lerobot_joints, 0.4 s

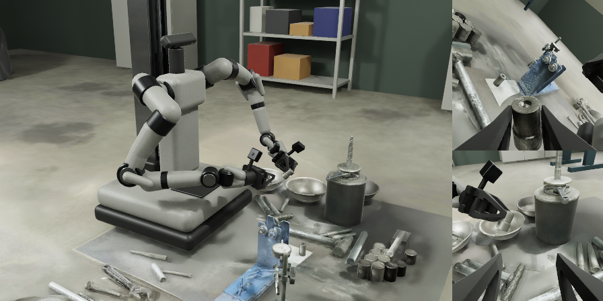R joints 27 31 -21 -137 2 14 -44, 389 73 275, 32 93 -15, 94 -33 -6, 50. L joints -26 75 -77 -86 98 -31 -62, 397 264 222, 60 -79 -10, -57 -51 64, 27. Torso joints 15. Base. Camera 1064 -1358 947, -48 81 -34, 86 52 0
{"right_j1.pos": 27.5, "right_j2.pos": 31.1, "right_j3.pos": -21.3, "right_j4.pos": -136.6, "right_j5.pos": 1.7, "right_j6.pos": 14.4, "right_j7.pos": -43.8, "right_grip.pos": 55, "left_j1.pos": -26.0, "left_j2.pos": 74.9, "left_j3.pos": -77.4, "left_j4.pos": -86.5, "left_j5.pos": 97.7, "left_j6.pos": -30.5, "left_j7.pos": -61.9, "left_grip.pos": 30, "t1.pos": 15.0, "forward.pos": 0.0, "left.pos": 0.0, "turn_left.pos": 0.0}

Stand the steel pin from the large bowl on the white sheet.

{"right_j1.pos": 27.5, "right_j2.pos": 31.1, "right_j3.pos": -21.3, "right_j4.pos": -136.6, "right_j5.pos": 1.7, "right_j6.pos": 14.4, "right_j7.pos": -43.8, "right_grip.pos": 56, "left_j1.pos": -25.0, "left_j2.pos": 75.6, "left_j3.pos": -78.2, "left_j4.pos": -93.7, "left_j5.pos": 109.5, "left_j6.pos": -24.2, "left_j7.pos": -61.9, "left_grip.pos": 0, "t1.pos": 15.0, "forward.pos": 0.0, "left.pos": 0.0, "turn_left.pos": 0.0}
